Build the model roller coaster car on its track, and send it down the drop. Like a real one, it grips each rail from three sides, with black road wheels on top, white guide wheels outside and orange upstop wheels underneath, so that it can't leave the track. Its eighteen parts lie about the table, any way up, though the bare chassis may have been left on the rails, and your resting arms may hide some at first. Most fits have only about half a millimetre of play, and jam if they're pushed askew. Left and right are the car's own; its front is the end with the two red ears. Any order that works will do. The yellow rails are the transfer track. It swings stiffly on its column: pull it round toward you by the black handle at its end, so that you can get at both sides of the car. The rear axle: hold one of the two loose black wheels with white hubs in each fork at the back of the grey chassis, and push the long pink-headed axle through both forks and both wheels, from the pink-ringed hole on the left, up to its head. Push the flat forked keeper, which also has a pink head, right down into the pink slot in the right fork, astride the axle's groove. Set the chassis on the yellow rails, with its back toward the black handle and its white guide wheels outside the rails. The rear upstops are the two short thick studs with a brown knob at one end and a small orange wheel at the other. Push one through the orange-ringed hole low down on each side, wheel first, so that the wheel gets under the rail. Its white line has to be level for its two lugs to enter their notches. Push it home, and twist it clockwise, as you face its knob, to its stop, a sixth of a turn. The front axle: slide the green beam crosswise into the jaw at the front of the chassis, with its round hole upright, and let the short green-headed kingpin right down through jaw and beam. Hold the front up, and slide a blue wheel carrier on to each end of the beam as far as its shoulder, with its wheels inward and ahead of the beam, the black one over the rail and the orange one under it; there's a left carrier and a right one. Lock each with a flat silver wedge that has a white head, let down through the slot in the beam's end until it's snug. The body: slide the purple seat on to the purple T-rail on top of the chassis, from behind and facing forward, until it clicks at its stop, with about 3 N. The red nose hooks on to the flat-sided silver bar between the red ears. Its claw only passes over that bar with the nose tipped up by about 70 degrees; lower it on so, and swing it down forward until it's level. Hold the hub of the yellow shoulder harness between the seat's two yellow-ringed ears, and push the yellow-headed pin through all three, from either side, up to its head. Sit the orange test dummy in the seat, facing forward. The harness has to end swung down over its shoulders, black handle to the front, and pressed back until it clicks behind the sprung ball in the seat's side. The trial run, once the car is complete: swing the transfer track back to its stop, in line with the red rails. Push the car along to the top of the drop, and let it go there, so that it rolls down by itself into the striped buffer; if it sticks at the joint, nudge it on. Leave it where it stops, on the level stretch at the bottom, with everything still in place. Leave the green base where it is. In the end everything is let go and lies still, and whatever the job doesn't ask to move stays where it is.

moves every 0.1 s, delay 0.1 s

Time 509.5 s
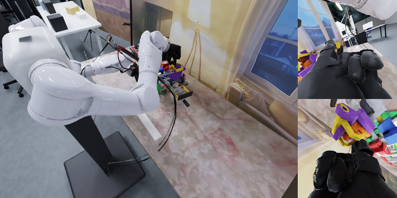C548 R537627436498600507408501461009e494607342 L510628403584449484530570435013e385633424

L503498503e501493517
L504499503e501491521
L504503502
L505501501
L506500502e504492516
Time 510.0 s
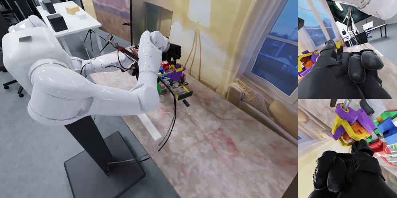C548 R537627436498600507408501461009e494607342 L511627405584449484530570435013e386631429

L506500502e504490519
L506501502
L506501502
L506500503
L506500502e506491513
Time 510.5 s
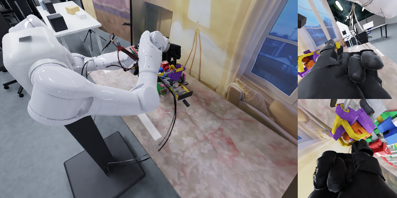C548 R537627436498600507408501461009e494607342 L514627406584449484530570435013e388628434

L504500501e504492513
hold
hold
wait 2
L506501502
L511501505
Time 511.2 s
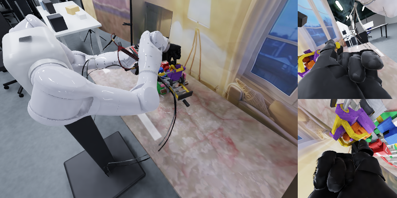C548 R537627436498600507408501461008e494607342 L516627407584449484530570435013e390626437

L514500506
L514499506e514490509
L508499503e509490511
L508500505
L509500506
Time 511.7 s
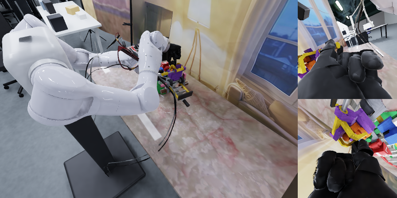C548 R537627436498600507408501461008e494607342 L521627408584449484529569434013e395623440

L509499506
L507499505
L506499505e506492507
L506499505e506491508
L506499505
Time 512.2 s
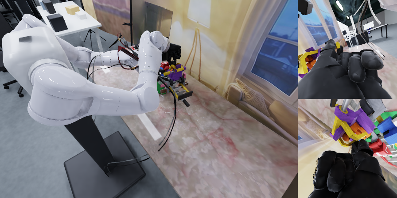C548 R537627436498600507408501461008e494607342 L524627410584449484529569434013e398621441

L506499505
L507499505
L505499504
L502499503
L501499502
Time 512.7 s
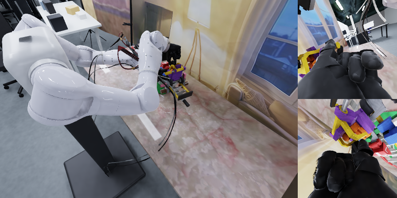C548 R537627436498600507408501461008e494607342 L526628411584449484529570435013e400620442

L501499502
L501499502
L501499502
L501499502
L501499502
L501499502
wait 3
R501501500500501500495
R501501500499502499495
R502502500498503499495 L502499501
R501502500498503499495 L503499501
L504499501e505494505
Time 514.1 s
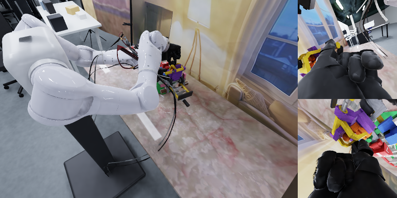C548 R537627437499600506407501464008e493607343 L527627412585449484530570435013e400619442

L504500501e505493506
hold
hold
hold
hold
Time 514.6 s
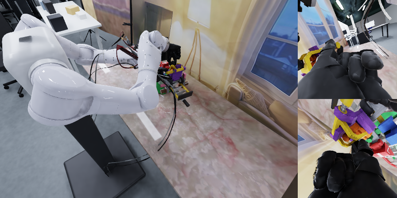C548 R537628437500600505407501464008e493606344 L528627412584449484530570435013e402618443

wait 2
R500503500496500497495
R500507500491500495495
R500509500488499494495
R501509499488499494495
R501505499493500497495
R500505499494500497495
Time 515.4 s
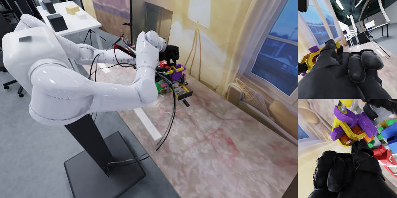C548 R537631436508599490407504464008e492604348 L528627412584449484530570435013e402618443

R501506499492500496495
R500506499492499497495
R500506499492499497495
R501506498491500496495
R501506498492500496495
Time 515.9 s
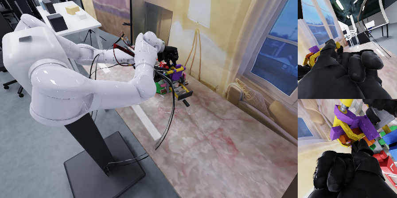C548 R538634435514596475407504463008e490602352 L528627412584449484530570435013e402618443

R500503499496499498495
hold
hold
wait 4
R500501500500500501514
R500501500500500501512
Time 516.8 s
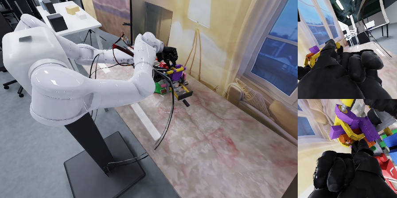C548 R538634435517594472407505463008e490601353 L528627412584449484530570435012e402618443

R500501500500501500507
R501498501
R500498501
R500498501
R498490504500500500506
